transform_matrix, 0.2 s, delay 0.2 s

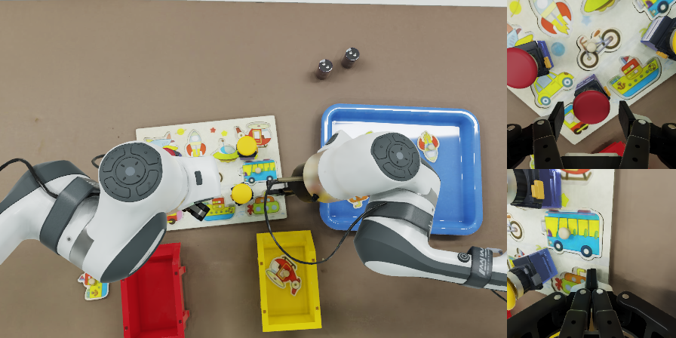R 496 -65 19, -5 42 -91, 10 -90 -43, 1. L 479 126 73, -1 1 -100, -57 -82 0, 62. Camera 423 -11 867, 14 0 -99, 0 -100 1
right matrix: 0.994 0.103 -0.049 0.496 0.114 -0.899 0.422 -0.065 -0.001 -0.425 -0.905 0.019; gripper: 0.001
left matrix: 0.823 -0.568 -0.013 0.479 -0.568 -0.823 0.007 0.126 -0.014 0.001 -1.000 0.073; gripper: 0.062

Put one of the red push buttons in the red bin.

right matrix: 0.993 0.106 -0.043 0.496 0.114 -0.902 0.416 -0.064 0.005 -0.419 -0.908 0.003; gripper: 0.000
left matrix: 0.823 -0.568 -0.001 0.482 -0.568 -0.823 -0.004 0.126 0.001 0.004 -1.000 0.067; gripper: 0.018
